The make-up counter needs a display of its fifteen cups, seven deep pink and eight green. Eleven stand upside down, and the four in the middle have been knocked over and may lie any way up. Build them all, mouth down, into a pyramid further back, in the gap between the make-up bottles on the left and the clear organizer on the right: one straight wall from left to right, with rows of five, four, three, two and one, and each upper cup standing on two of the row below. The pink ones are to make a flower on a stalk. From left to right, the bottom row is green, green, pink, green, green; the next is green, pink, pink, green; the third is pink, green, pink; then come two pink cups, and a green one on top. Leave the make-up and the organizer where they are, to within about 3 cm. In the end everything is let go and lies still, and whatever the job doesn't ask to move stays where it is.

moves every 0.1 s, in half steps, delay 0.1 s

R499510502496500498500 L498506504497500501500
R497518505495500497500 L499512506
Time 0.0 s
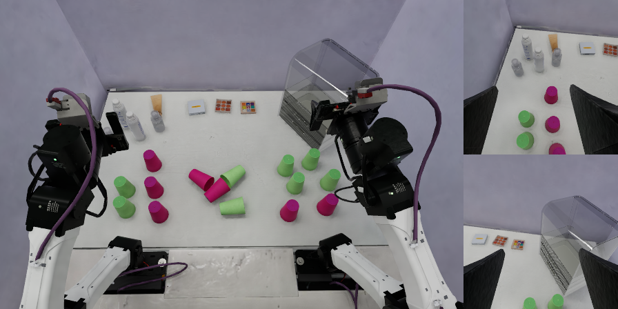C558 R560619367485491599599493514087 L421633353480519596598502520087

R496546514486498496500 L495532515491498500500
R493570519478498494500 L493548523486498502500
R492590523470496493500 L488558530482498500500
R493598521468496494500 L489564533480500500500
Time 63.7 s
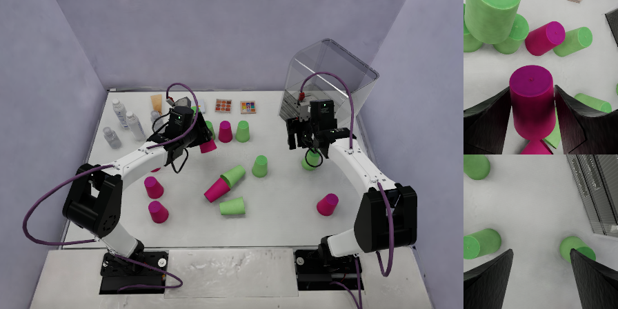C558 R558694391482570569597499526067 L476697397527555579590456500049

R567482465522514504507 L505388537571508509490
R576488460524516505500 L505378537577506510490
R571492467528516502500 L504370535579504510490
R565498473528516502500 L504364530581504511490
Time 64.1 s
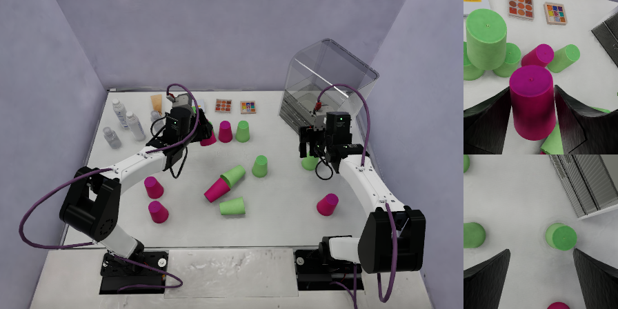C558 R569696384488566574599499517073 L477690400530538588591462486049

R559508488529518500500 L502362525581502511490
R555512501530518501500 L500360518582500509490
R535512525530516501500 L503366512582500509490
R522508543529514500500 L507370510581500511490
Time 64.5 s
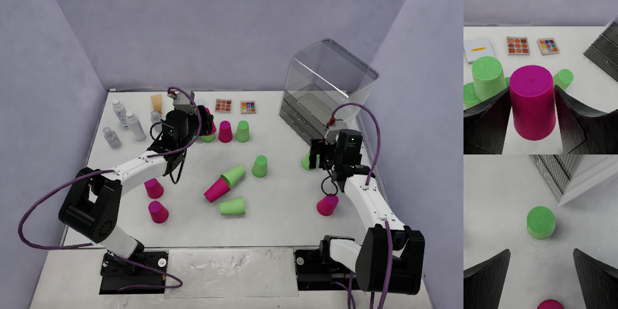C558 R579703378495561579600499507074 L478679403532514594592474473049

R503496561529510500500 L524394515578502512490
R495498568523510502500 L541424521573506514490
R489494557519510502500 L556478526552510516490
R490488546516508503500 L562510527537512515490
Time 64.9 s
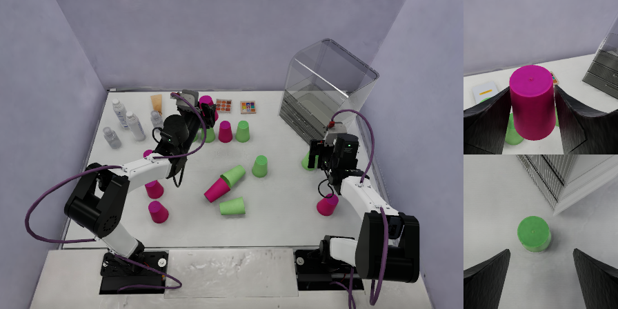C558 R579708383498556583600498505074 L482670407535490593593489464049

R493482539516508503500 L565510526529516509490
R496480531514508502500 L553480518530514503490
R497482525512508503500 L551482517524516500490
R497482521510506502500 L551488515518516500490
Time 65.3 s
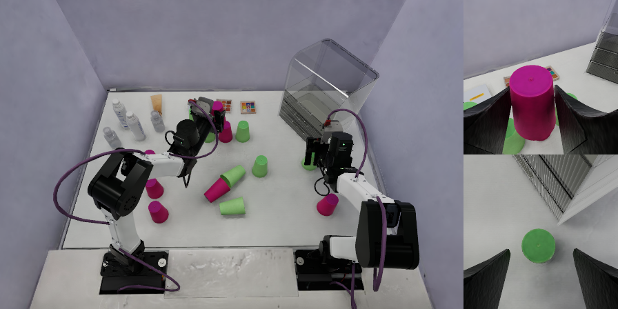C558 R578709387498554584600498504074 L489681411541490591591498459049

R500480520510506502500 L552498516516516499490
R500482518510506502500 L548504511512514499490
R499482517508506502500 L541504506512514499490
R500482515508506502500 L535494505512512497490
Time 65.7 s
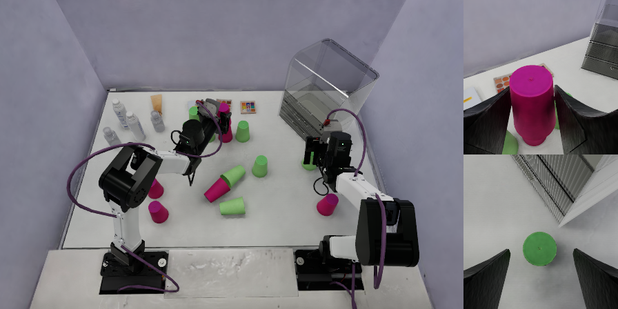C558 R577709388499553585600498503074 L494687413546492588589499454049

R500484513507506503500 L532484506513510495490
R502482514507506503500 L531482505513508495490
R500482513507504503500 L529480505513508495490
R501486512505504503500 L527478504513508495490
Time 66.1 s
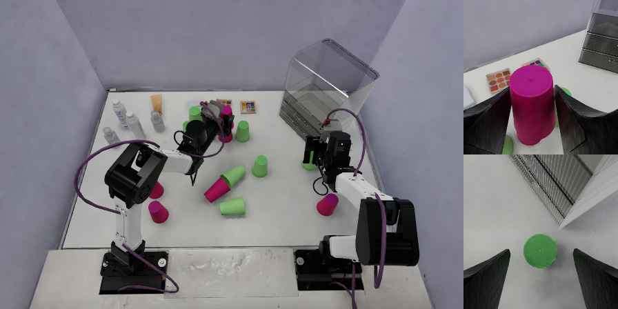C558 R577708388500552585600498501074 L497691414549494587587499451049

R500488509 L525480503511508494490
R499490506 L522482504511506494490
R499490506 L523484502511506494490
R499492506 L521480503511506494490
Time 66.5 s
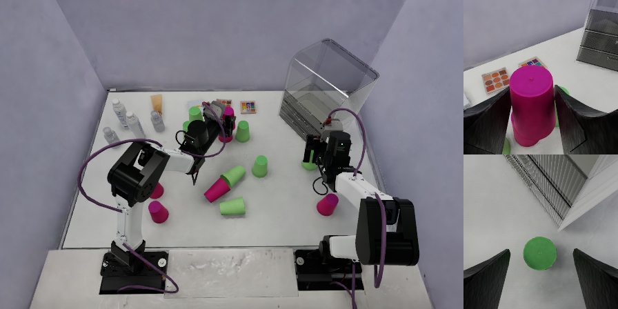C558 R578708389500551586600499500074 L498693415551495586586499449049

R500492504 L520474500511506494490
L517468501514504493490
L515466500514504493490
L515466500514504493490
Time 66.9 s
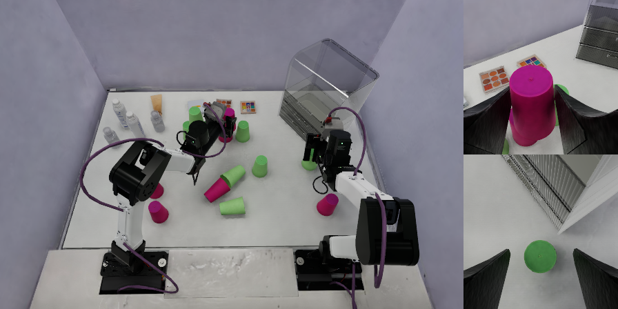C558 R578707390500550587600499500074 L499694415551496586586499449049

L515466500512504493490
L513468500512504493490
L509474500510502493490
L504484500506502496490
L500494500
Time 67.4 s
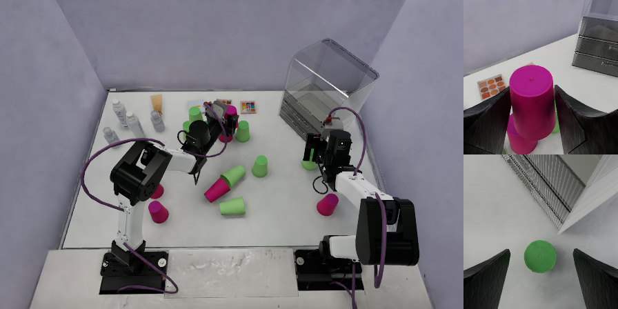C558 R578707390500550587600499500074 L501691415553491585585500447049

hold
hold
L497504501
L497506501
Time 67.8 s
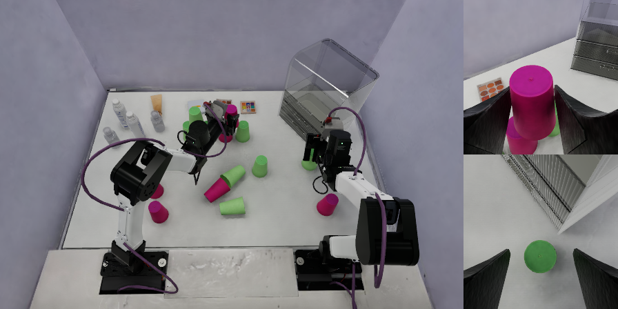C558 R578707390500550587600499500074 L501690415553489584585500447049

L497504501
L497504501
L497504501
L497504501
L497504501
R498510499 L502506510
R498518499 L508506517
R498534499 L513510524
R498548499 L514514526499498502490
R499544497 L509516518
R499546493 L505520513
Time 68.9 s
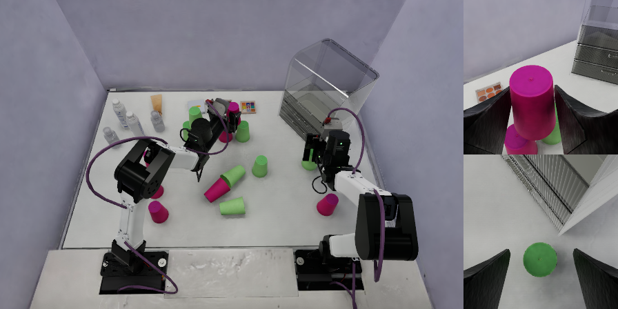C558 R578709390500550586600499500074 L503690418553488584585500447049

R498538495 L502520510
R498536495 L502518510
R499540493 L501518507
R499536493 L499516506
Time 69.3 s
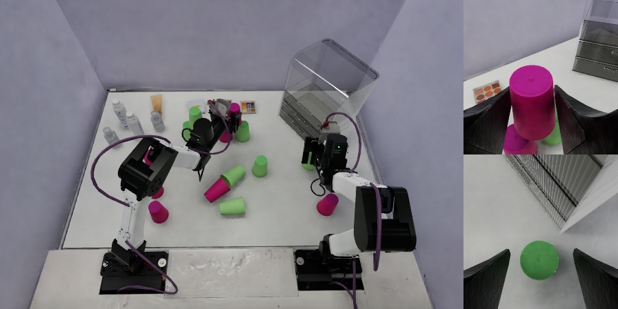C558 R578714391500551586600499500074 L504693419553489584585500447049

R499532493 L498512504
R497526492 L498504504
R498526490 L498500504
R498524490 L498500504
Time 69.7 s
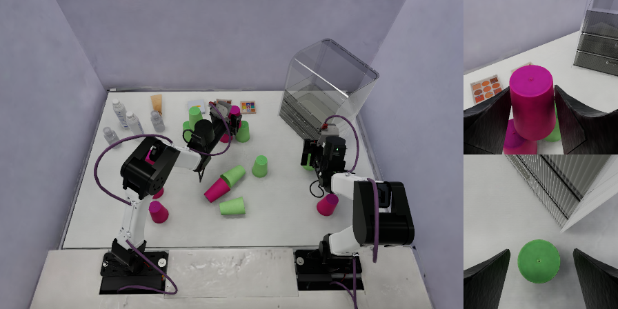C558 R578716391500550587600499500074 L504696419553492584585500447049

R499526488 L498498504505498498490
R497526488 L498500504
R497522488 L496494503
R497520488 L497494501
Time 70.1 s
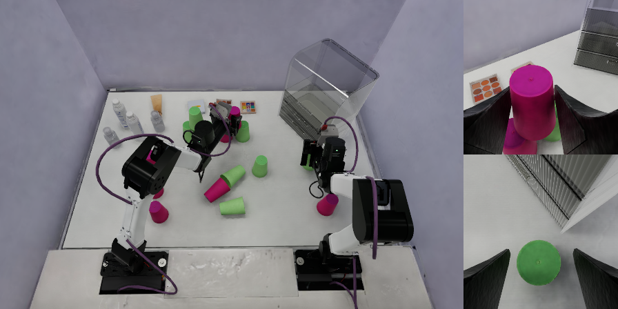C558 R578717391500550587600499500074 L504697419553491584585500447049

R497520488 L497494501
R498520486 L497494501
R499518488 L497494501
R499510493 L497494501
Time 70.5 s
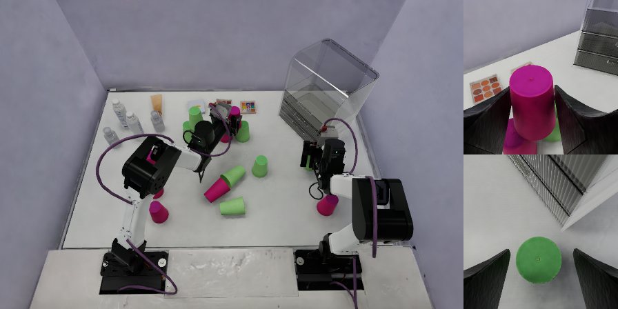C558 R578719390500550587600499500074 L504697419553491584585500447049

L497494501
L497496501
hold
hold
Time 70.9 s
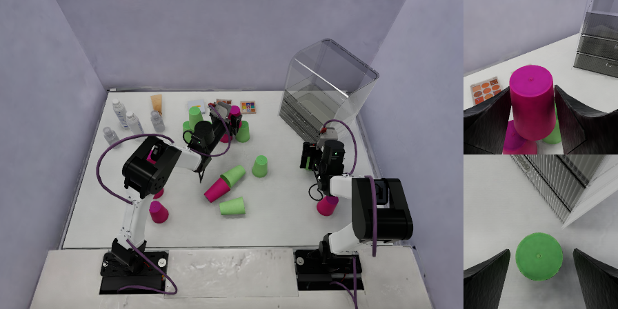C558 R577719390500550587600499500074 L504696420553489584585500447049

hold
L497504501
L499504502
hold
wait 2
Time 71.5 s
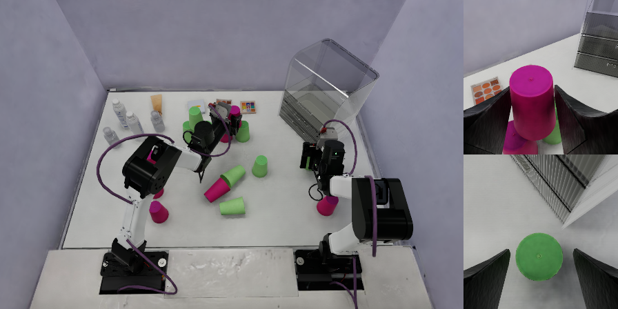C558 R577719390500550587600499500074 L504697420553489584585500447049

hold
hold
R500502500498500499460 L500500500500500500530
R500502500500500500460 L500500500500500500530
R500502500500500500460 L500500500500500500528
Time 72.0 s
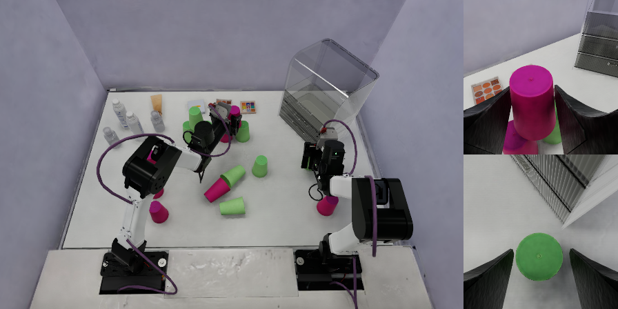C558 R577720390500550587600500500057 L504697420553489584585500447061

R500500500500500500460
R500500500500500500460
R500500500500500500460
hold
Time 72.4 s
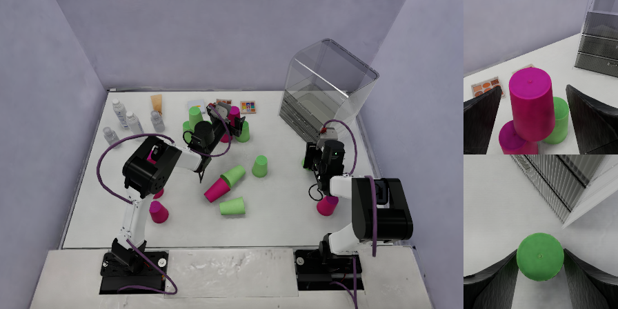C558 R577720390500550587600500500049 L504697420553489584585500447077

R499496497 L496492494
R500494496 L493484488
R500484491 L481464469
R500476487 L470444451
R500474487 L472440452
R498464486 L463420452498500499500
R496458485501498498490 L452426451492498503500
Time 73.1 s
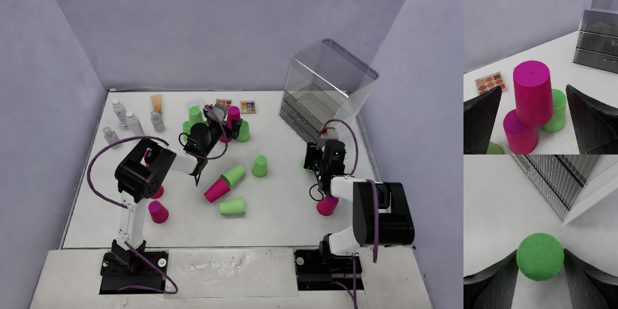C558 R577718389500550586600500500049 L501693415553490584585500447077

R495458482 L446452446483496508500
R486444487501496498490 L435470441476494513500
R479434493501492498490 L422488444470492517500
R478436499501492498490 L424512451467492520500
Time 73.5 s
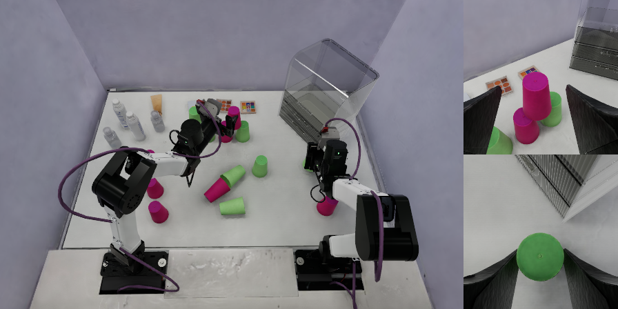C558 R576714386499551586600500502049 L495681408552492585585500448077

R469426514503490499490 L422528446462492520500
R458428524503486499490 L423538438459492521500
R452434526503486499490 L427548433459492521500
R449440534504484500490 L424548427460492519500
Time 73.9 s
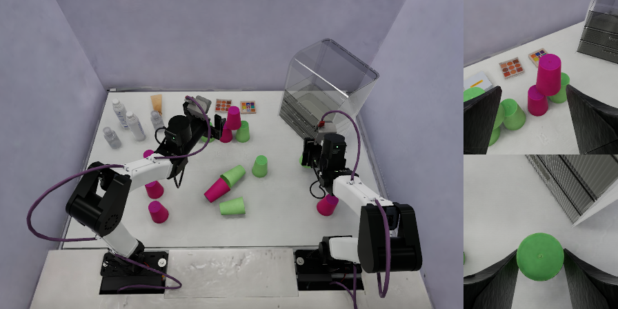C558 R571707387494551586600499507049 L485679401548506587587500452077

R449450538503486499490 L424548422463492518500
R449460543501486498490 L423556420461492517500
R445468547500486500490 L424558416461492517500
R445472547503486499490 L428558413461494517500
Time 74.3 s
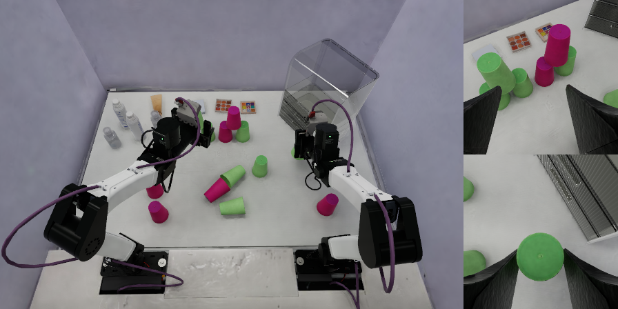C558 R562702392487551585599499515049 L475680393544520587589500455077

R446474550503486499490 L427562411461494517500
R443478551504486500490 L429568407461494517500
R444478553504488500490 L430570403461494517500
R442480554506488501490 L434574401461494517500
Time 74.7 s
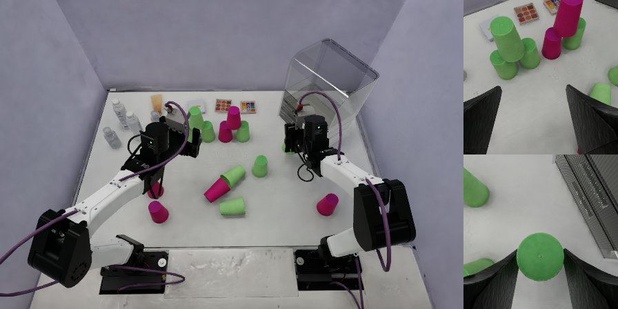C558 R554702398481553583598499522049 L466683383539533586591500459077

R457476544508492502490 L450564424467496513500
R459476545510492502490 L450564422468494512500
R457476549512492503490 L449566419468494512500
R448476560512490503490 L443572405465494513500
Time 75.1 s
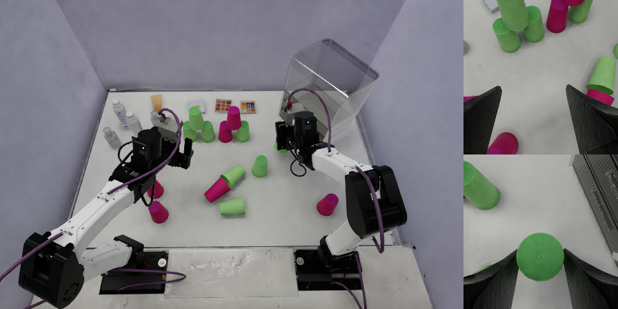C558 R547705401478555580596499527049 L460687373535544583592500461077

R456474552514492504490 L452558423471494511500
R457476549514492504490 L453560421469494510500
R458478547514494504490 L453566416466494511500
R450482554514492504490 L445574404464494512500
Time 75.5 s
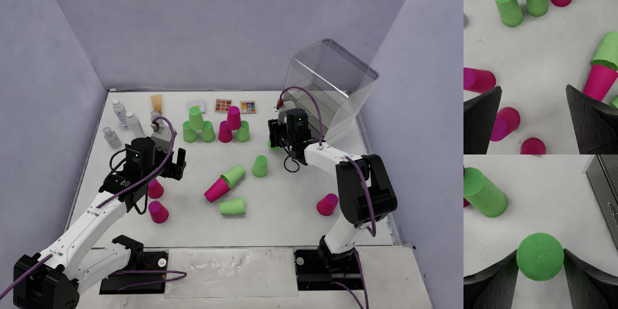C558 R541708406475555579595499531049 L454690364532552579593500463077

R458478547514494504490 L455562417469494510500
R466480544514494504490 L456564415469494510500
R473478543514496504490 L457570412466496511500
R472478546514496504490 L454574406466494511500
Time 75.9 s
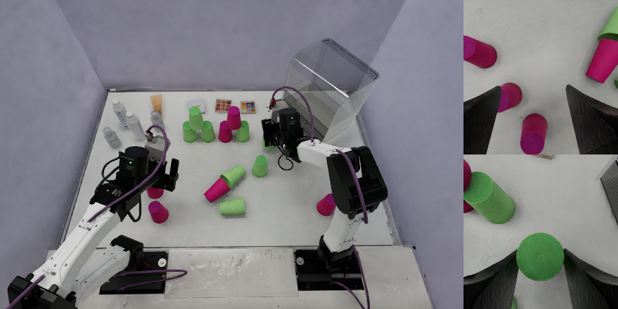C558 R536712409472555578594499534049 L448694355528560575594500465077

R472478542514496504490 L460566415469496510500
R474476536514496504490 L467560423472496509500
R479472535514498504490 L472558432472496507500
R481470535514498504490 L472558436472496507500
